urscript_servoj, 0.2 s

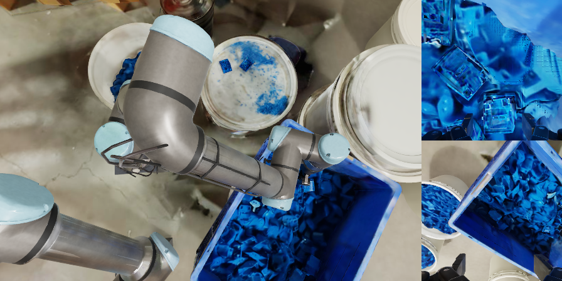R joints 46 -127 111 -95 -70 -42, 374 -277 930, 49 1 -87, -3 100 0, 87. L joints 69 -62 103 -137 -94 -5, 621 112 539, 7 -10 -99, 28 96 -8, 67. Camera 283 71 1434, 2 19 -98, 100 -8 0
servoj([0.8019, -2.2251, 1.9374, -1.6549, -1.2131, -0.7327]) # right
rq_move(1) # right
servoj([1.2039, -1.0734, 1.7961, -2.3926, -1.6412, -0.0926]) # left
rq_move(60) # left

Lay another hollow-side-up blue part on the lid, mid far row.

servoj([1.2070, -1.0417, 1.8016, -2.4251, -1.6507, -0.0936]) # left
rq_move(61) # left
